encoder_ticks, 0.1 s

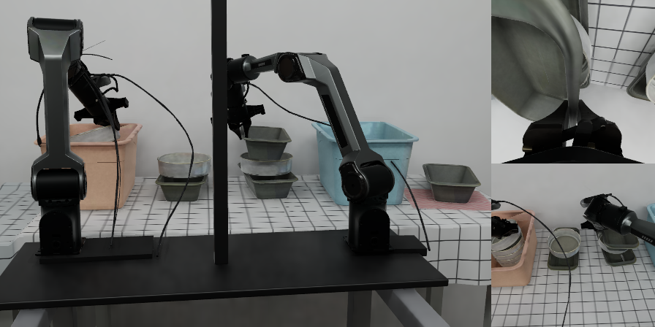R joints 39 121 -108 -39 61 46, 478 -67 164, 61 -20 -77, 1 97 -25, 9. L joints 5 92 -66 -49 37 44, 436 275 193, 64 -32 -70, 18 95 -27, 5. Camera -1043 -22 414, 98 -3 -22, -3 -100 0
2493,3423,821,1610,2744,2575,9,2102,3100,1296,1493,2467,2544,5

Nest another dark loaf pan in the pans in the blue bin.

2470,3341,806,1647,2788,2468,0,2105,3106,1307,1486,2443,2572,0
